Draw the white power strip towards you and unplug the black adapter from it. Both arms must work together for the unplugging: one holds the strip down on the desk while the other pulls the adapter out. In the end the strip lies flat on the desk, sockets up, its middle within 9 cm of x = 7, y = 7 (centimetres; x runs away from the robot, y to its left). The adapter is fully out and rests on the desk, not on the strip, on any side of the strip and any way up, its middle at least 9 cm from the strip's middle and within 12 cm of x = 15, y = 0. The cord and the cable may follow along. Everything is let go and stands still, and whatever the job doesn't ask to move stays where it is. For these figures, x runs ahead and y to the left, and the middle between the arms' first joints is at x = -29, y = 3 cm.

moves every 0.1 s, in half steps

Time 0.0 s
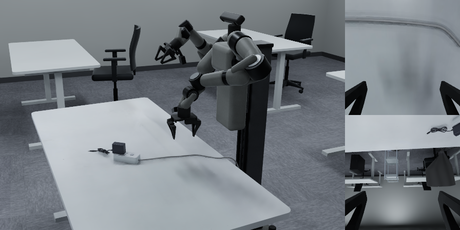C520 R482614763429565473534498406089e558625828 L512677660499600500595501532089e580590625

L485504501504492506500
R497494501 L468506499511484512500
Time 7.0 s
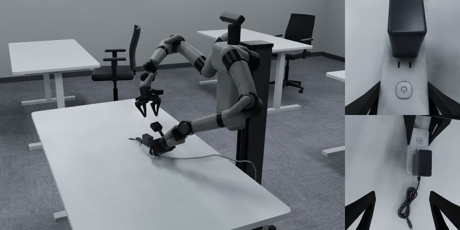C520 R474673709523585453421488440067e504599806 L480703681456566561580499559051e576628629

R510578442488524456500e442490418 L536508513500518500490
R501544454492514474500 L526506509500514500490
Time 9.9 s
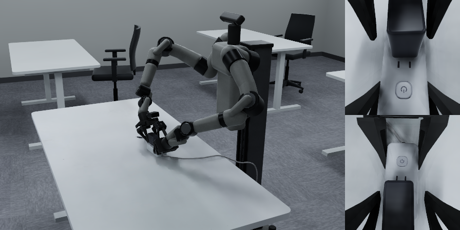C520 R477695692535576446416500446048e491598778 L484703683461566564586501552050e577627628

R499506502500500500460 L503504499
R499506502501500498460 L503504499
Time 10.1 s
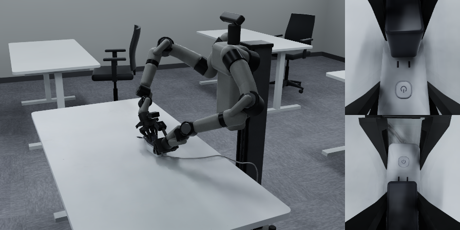C520 R478695692535576446416500446029e491598778 L483703683460566564585501552050e577627628

R497504501500502500471 L504504501
R497504503502502501471 L504504499
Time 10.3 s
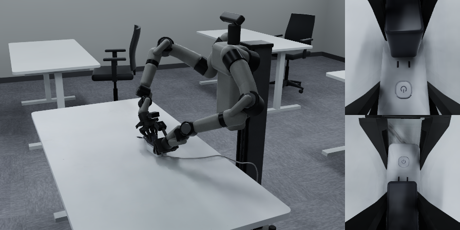C520 R478695692535576446416500446029e491598778 L483703683460566564585501552050e577627628

R497504503502502501471 L504504499
R497504501 L504504501
R499506502 L504504501
R499506502 L504504499
R499506502 L504504499
R499506502 L504504501
R499504502 L504504501
R499504502 L504504501
R499506502 L504504499
R497502501 L504504499
R497498501 L504504501
R499490502 L504504501
R497484503 L504504499
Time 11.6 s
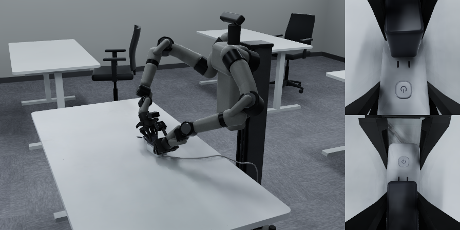C520 R478695692535576446416501446029e491598778 L484703683461566564586501552050e577627628

R495474502 L503504499
R494468500 L501504496
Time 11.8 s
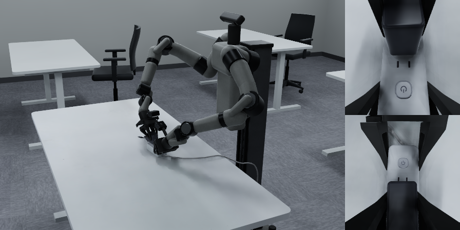C520 R478693692535577446415501447029e491596778 L484703683461566564586501551050e577627628

R494466500 L501504496
R494466500 L501504498
